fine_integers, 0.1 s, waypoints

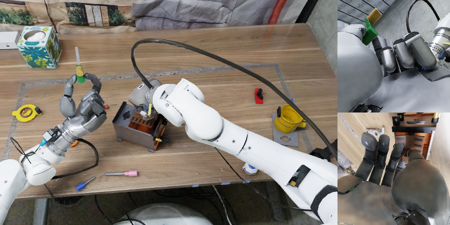R 496 37 148, -10 34 -94, 93 35 3, 11, tips -75 153 230, -75 174 228, -92 134 186, -105 129 162, -107 127 139. L 498 180 331, 14 -12 98, 23 -96 -15, 16, tips -68 148 217, -68 175 218, -36 153 135, -15 153 131, 1 157 123. Camera 23 -17 876, 55 -3 -84, -5 -100 0
49568,3664,14753,-16099,-23458,-3234,1101,-7536,15257,23041,-7511,17422,22809,-9181,13395,18581,-10507,12930,16247,-10730,12733,13895,49774,17991,33117,-1902,1942,-28864,1570,-6836,14777,21727,-6760,17540,21775,-3559,15305,13500,-1510,15350,13066,121,15728,12311

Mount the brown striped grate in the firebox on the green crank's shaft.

49459,3682,12433,-15961,-23540,-3218,0,-7539,15263,23036,-7517,17378,22785,-9181,13395,18582,-10504,12928,16242,-10731,12734,13895,49791,18021,33094,-1878,1986,-28851,0,-6832,14773,21730,-6754,17527,21771,-3560,15307,13494,-1510,15350,13066,121,15723,12316
